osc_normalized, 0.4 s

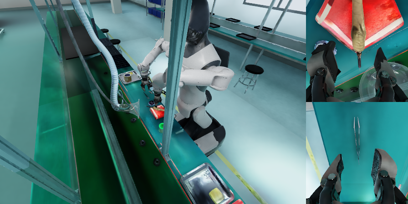R 216 -353 94, 0 22 -98, 100 -1 0, 49. L 229 -107 107, 0 0 -100, 70 72 0, 59. Camera 693 667 985, -35 -64 -69, -88 48 0

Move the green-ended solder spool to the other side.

[-0.005, 0.007, 0.003, 0.008, 0.002, 0.010, 0.17, 0.000, -0.003, 0.005, 0.000, 0.000, 0.000, 0.00]
